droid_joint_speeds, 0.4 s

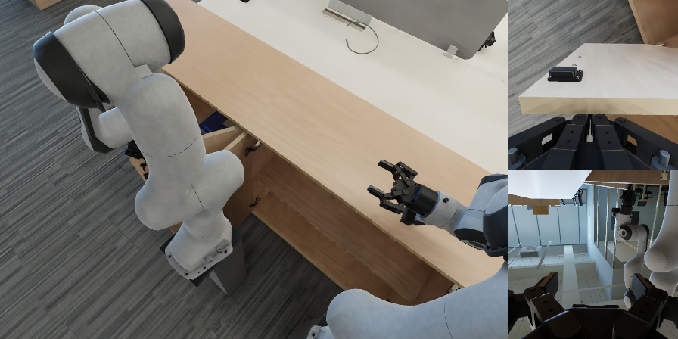R joints -14 21 7 -136 73 78 -22, 389 -45 562, -20 97 12, -98 -21 1, 85. L joints 73 5 10 -158 6 156 -28, 39 604 370, -7 -12 -99, 87 -50 0, 1. Camera -128 -54 1278, 37 33 -87, 67 -75 0

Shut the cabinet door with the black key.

[0.00, 0.00, 0.00, 0.00, 0.00, 0.00, 0.00, 0.00, 0.12, 0.19, -0.26, 0.14, -0.39, 0.40, 0.62, 1.00]
